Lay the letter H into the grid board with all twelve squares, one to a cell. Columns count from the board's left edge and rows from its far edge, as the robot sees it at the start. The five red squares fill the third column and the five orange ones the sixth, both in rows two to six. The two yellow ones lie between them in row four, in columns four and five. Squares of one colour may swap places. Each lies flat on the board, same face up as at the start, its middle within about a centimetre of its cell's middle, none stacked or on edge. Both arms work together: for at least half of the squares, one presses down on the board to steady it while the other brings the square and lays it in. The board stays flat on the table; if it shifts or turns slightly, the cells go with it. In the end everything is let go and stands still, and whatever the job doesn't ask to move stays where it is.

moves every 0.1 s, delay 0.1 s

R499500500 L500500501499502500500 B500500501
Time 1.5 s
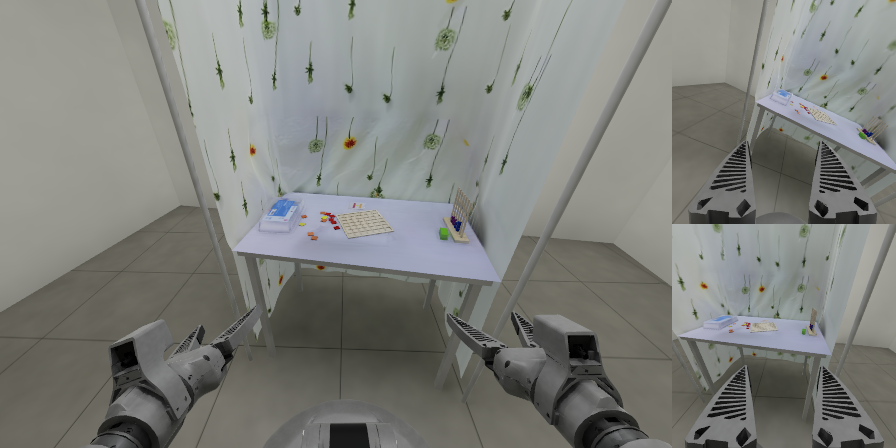C530 R573606336502536593600497499119e550564173 L443605335503536593593466511119e456564173 E500530

R498501500 L500501502499503501500
R492504501499496500489 L503503511494515504492e453541525
R487507503498493499490 L505507519489526507493e420572560
R479512505497491499479 L509507532483540514482e361577619
R474514506496489499484 L509507540479549520487e304505653
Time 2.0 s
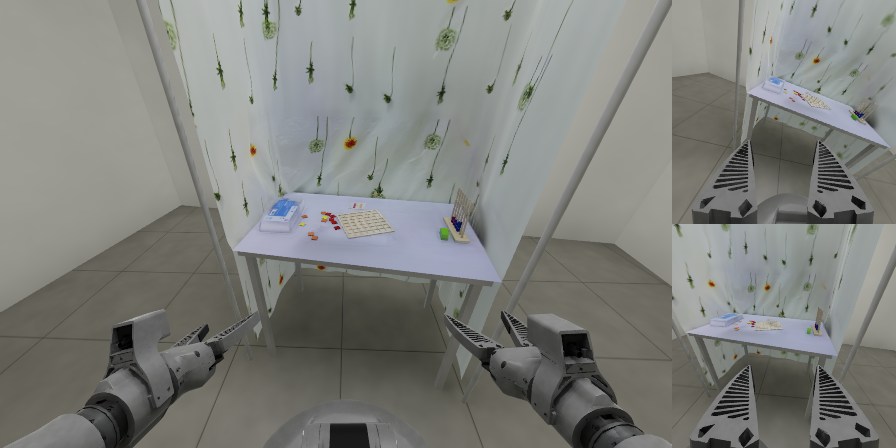C530 R569607337497538593600496505104e553566174 L444610338520547586595469495108e439575183 E500530

R473514506496487499476 L497506543477554531480e297422676
R472513506497487499485 L486507544474560540488e323341696
R472513506497488499476 L477507546472564550479e374261715
R472514506496488499485 L467508548470567560487e421301740
R473514507496488499477e531523522 L437511552473565566479e465311733
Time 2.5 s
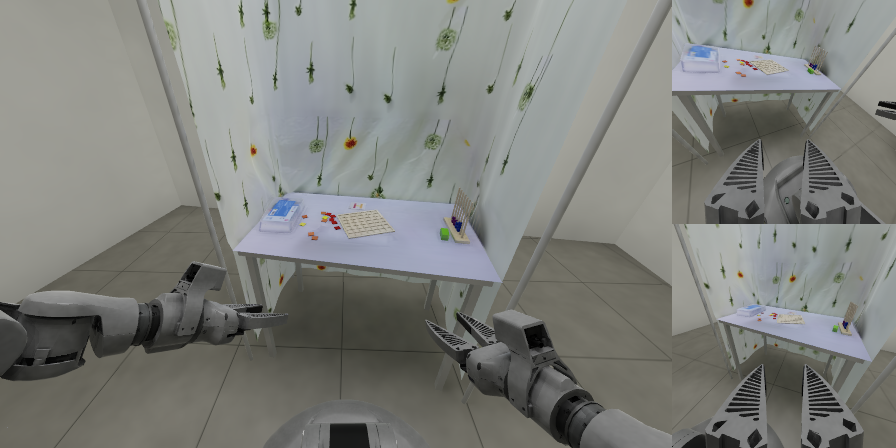C530 R555614339478544587596496526061e563576181 L467616347555564553579479443071e391573228 E500530

R473513507497487499485e531522524 L396514560477562573488e500314716
R473513507497487498476 L364516564482560578480e521317689
R474513507496488499485 L344516569487560581487e539311668
R472513507496488499476 L331513571493563581485e547314642
R472513507497487499485 L323511572499566580494e554321619
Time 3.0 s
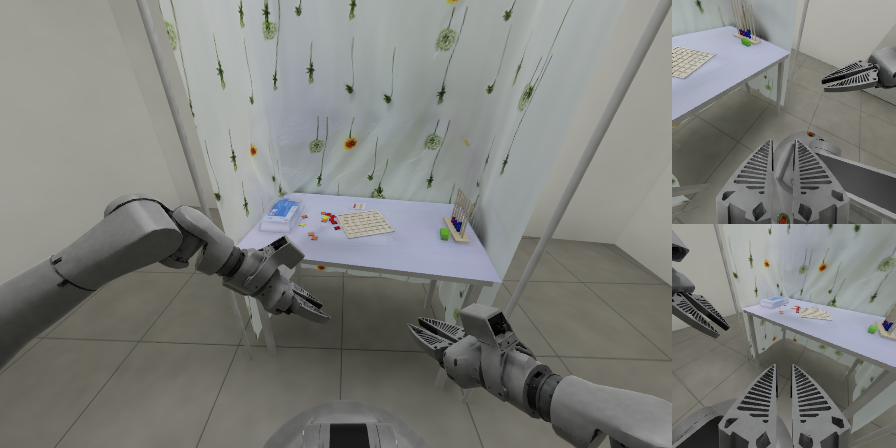C530 R542621342462550578589496546020e576586193 L491620351559579518539492408037e386553276 E500530

R472513507497487499484 L319507568506571575500e549336591
R473513507497488499493 L317503563511575569500e543352566
R474512507497488498500 L318499558515579563500e536372545
R474512507496487498500 L324496551517583556500e530393529
R479510506497489499500 L336492543518584549500e524414517
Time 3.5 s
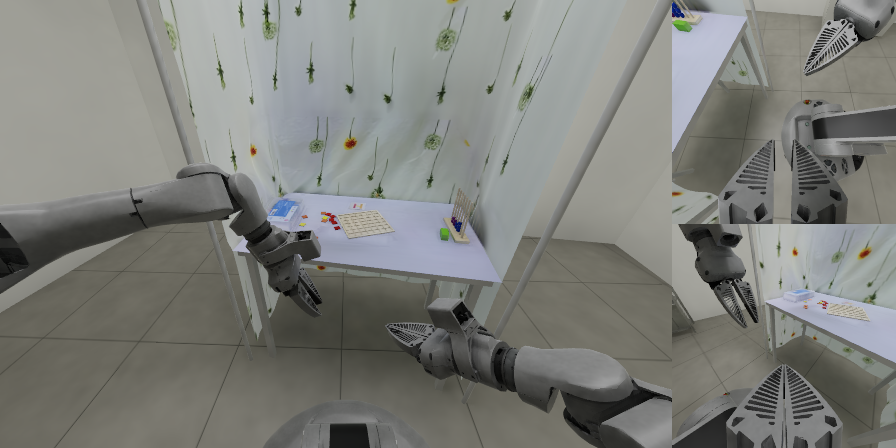C530 R527627344447555565576498564000e586594209 L484624359539592501492504400031e394526299 E500530

R484508507498492499500 L359488533516581540500e518437509
R489506504499495499500 L389489520512576531500e516456506
R494503503499497499500 L416493509508571523500e516468508
R497502500 L441494504505566516500e518477510
L461495501502561510500e520483512
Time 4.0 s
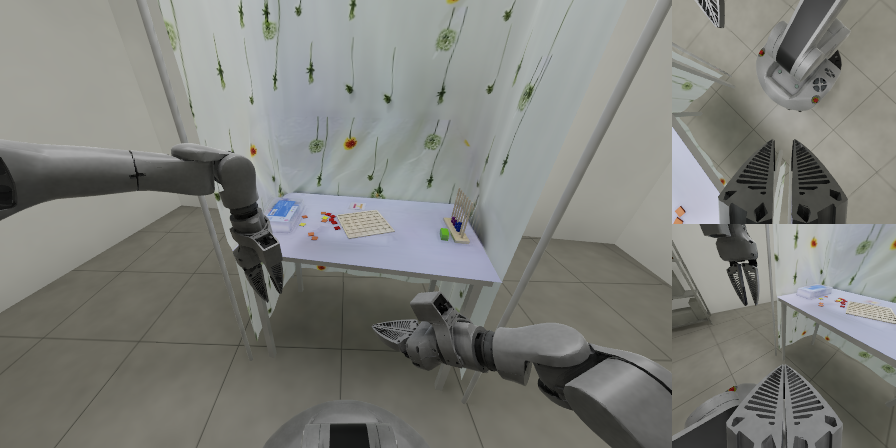C530 R521630347441557557569499572000e590596220 L454623368508600501420507440031e400508304 E500530

R499501499 L478496499501550506500e520487513
R499501499 L488497497500540504500e518489511
R499501498 L497497498499522501500
R499502499 L501498500499510500500
R500501499 L500500500500504500500
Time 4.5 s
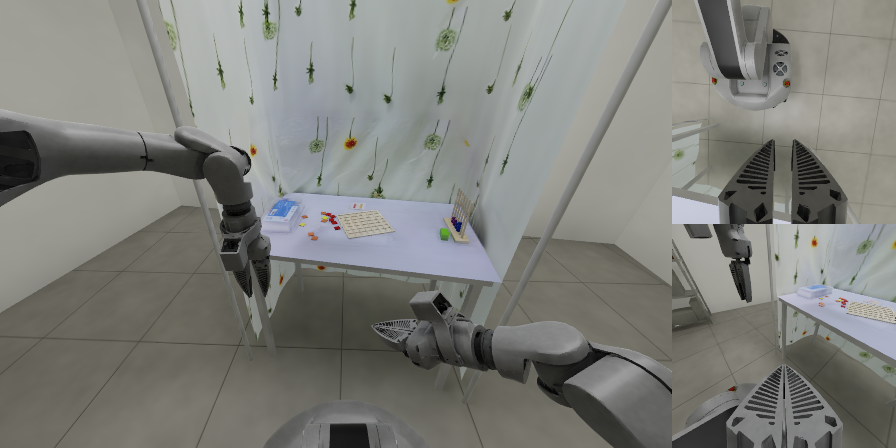C530 R521630347441557557569499572000e591597221 L447622368501600500400501497031e406503308 E500530

Le503495501
Le503495500
L500498502
L500499502
L499500500
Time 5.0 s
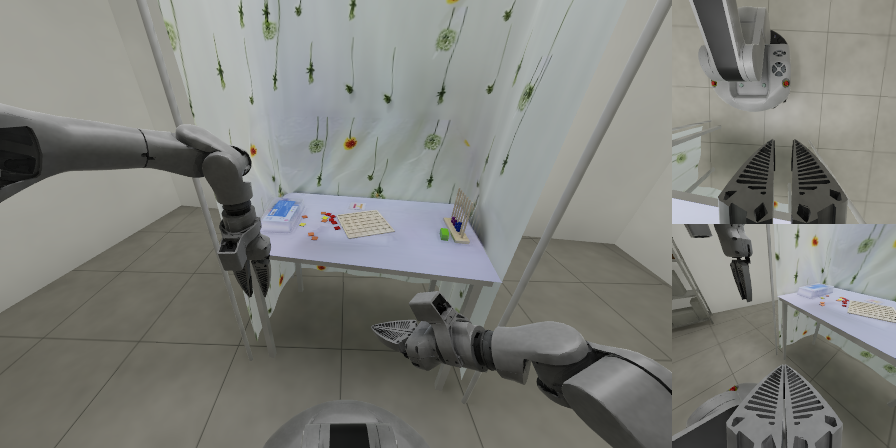C530 R521630346441558557569499572000e591597221 L447622368501600500400501500031e408501309 E500530

hold
Le510487502
Le519475503
L502494505e525470503
L501494505
L501495505
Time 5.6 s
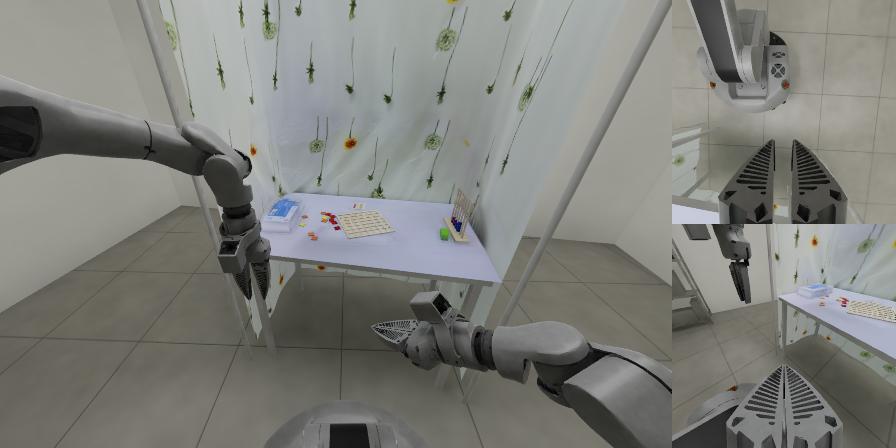C530 R521630346441558557569499572000e591597221 L447623367500600500400500500031e413495310 E500530

L501498502
hold
hold
hold
B505500500
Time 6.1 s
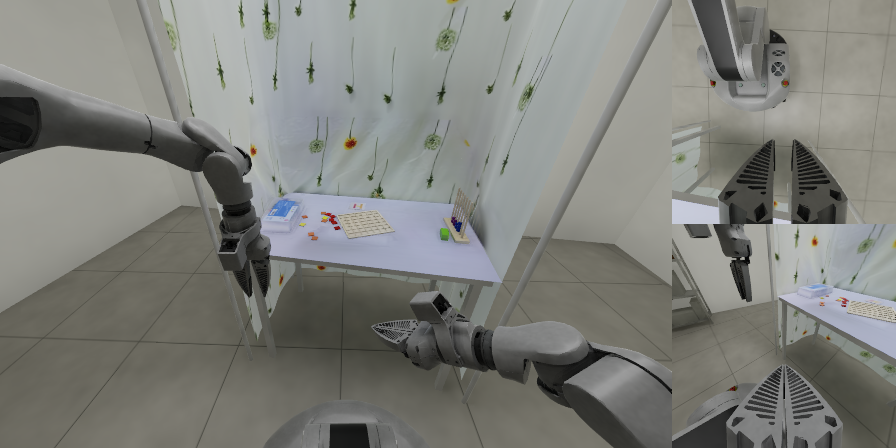C530 R521630346441558557569499572000e591597221 L447622368501600501400501500031e414493310 E500530

B510499499
B515499498
B519498497
B521498497
B522497497
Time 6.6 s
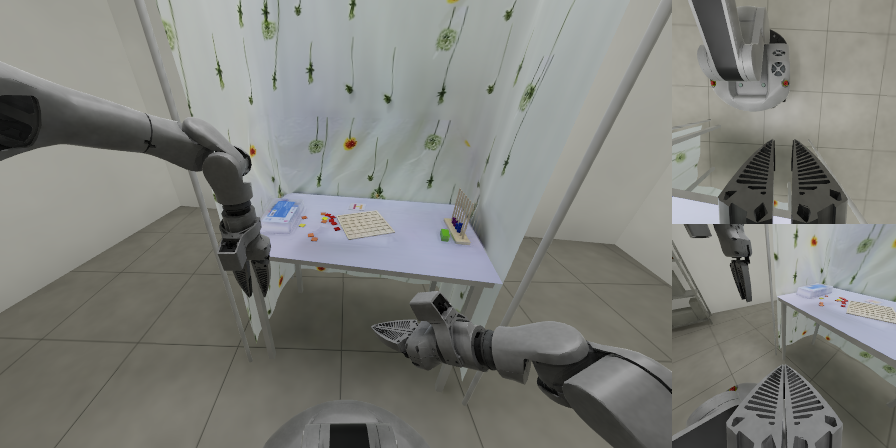C531 R524632349441558556569499573000e594598223 L449624370501600501400501499031e417495311 E500530

B522497497
B522496497
B523496497
B523496497
B523495497
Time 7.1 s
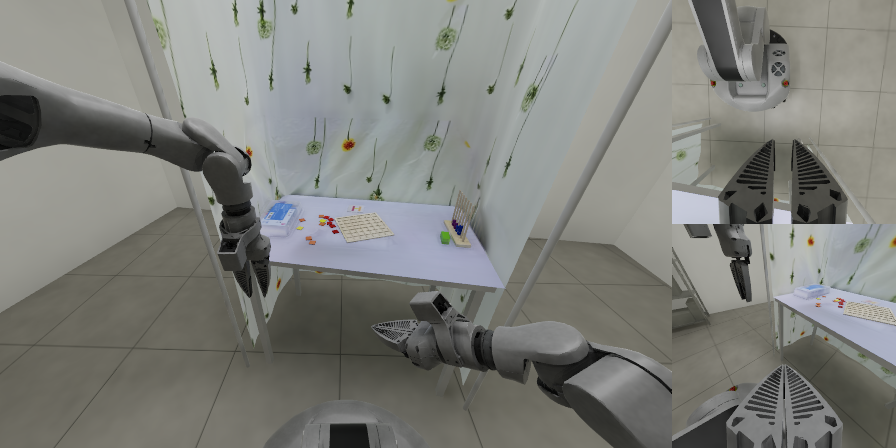C530 R521630349441558557569499572000e590597223 L447622371501600501400501500031e415493313 E500530

B523495497
B522495497
B522495497
B522496497
B522496497
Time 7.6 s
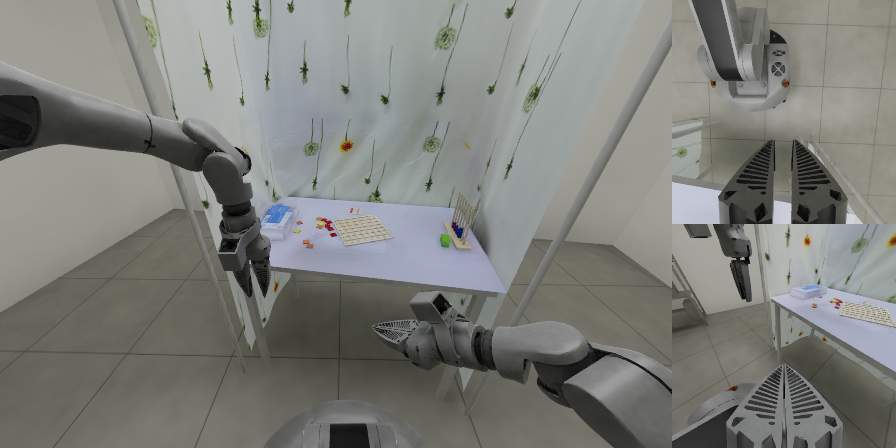C530 R521631349441558557569499572000e590598223 L446623371501600501400501500031e414494313 E500530

B523496497
B523496497
B523496497
B523495497
B522495497
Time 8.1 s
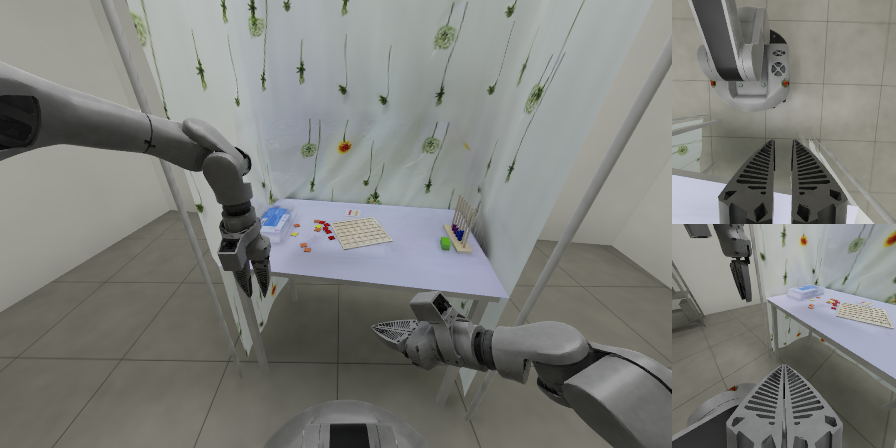C530 R522632347441558556569499573000e593598221 L448623368501600501400501499031e416495309 E500530

B522495497
B522495497
B522496497
B523496497
B523496497
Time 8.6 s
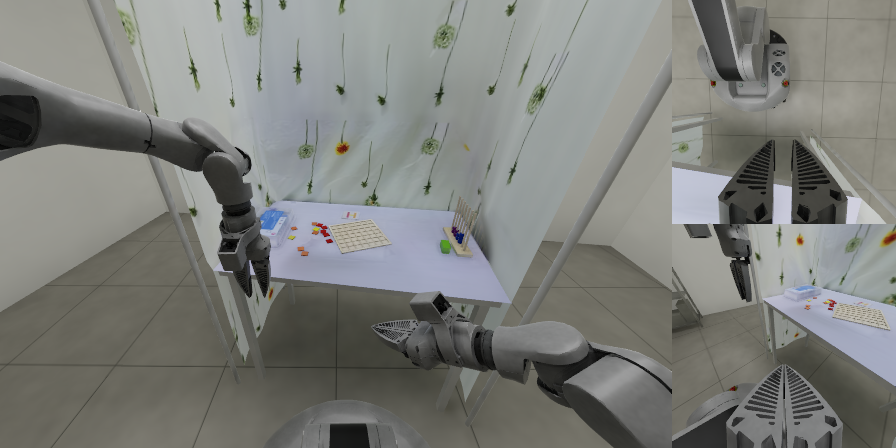C530 R522631347441558557569499573000e592597222 L448623368501600501400501499031e416494310 E500530

B523496497
B523496497
B523495497
B522495497
B522495497
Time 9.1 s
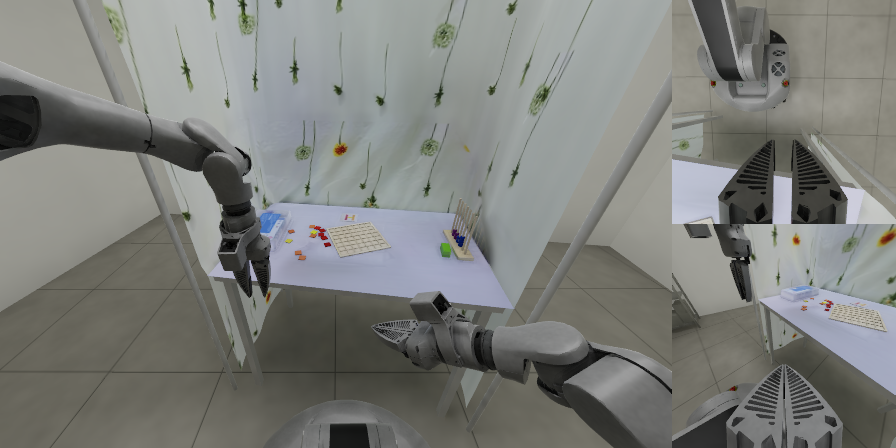C530 R520634351441558557569499572000e589601225 L445626373501600501400501500031e413497315 E500530

B522495497
B522496497
B523496497
B523496497
B523496497
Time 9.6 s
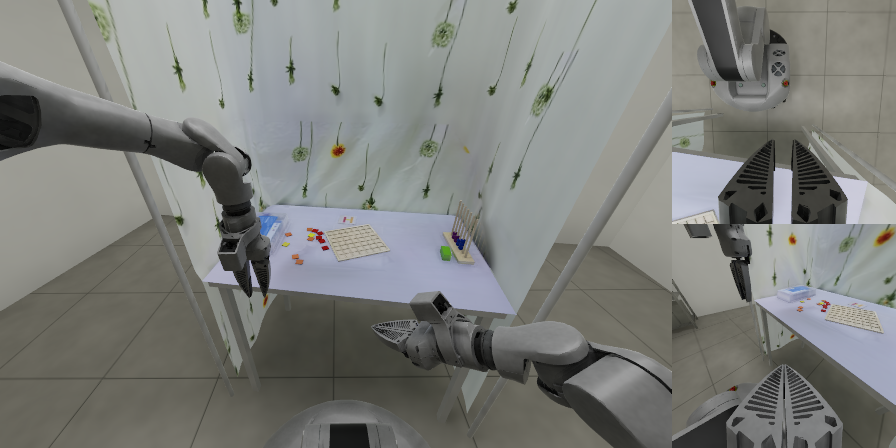C530 R520631350441558557569499572000e589597224 L446623371501600501400501500031e413494313 E500530

B523496497
B523496497
B522495497
B522495497
B522495497
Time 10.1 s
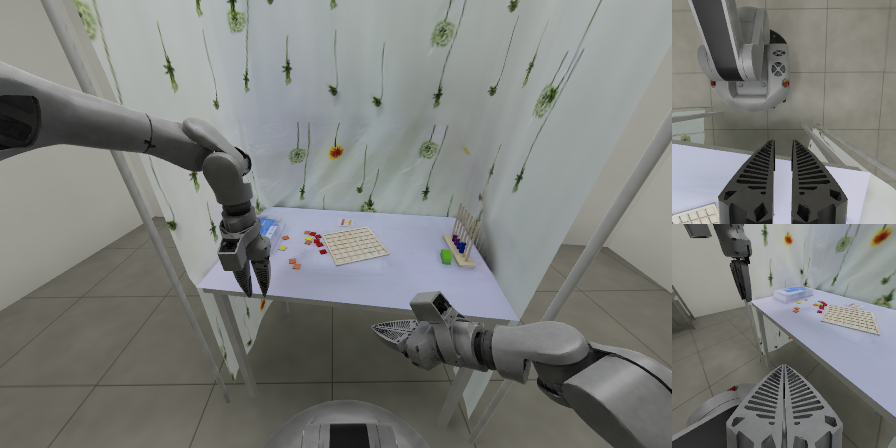C530 R522630349442558557570499572000e590597223 L448622372501600501400501501031e415493314 E500530

B522496497
B523496497
B523496497
B523496497
B523495497
